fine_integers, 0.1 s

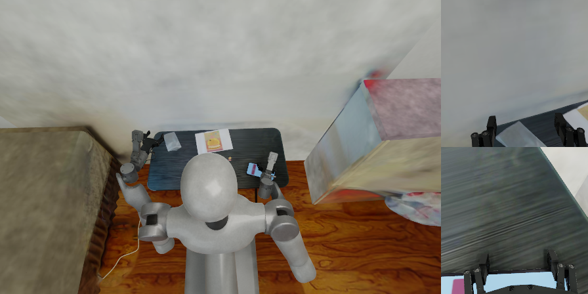R 369 -276 16, 74 -22 -63, -28 -96 0, 70. L 461 324 226, 93 -25 -26, -26 -97 3, 70. Camera -146 -24 1228, 47 1 -88, -1 -100 -2
36914,-27638,1592,27072,-3845,12831,7040,46062,32384,22610,23435,-2810,17934,7040

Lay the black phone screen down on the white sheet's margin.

33849,-26996,1347,26385,-5703,12359,7040,46062,32384,22610,23435,-2810,17934,7040
